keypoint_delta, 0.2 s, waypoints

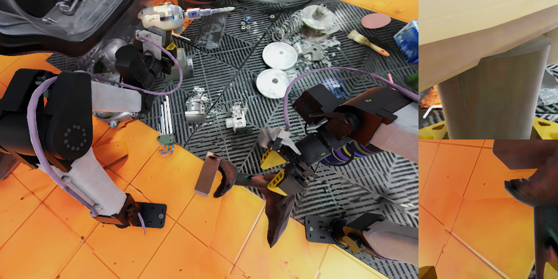R 131 415 42, -70 56 -45, 3 65 76, 66. L -160 422 474, 31 7 95, 93 17 -32, 40. Camera 563, -3 95 31, 100 3 0

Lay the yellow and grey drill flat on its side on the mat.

R500500500500497497500503503 L525468499455477517530493490
